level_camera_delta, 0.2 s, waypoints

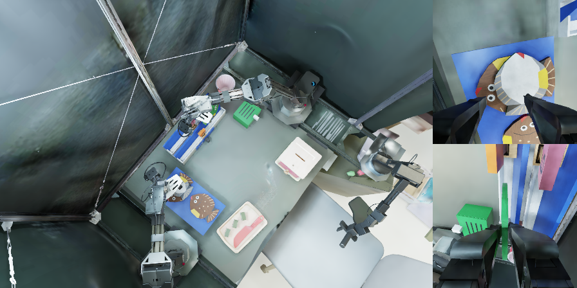R -53 1334 450, 34 93 12, -77 21 60, 7. L -207 1371 91, 7 100 6, 74 -10 67, 51. Camera 1511, -1 97 22, 100 1 0

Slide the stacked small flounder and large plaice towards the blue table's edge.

R501503503498502501493 L500500500500500500501
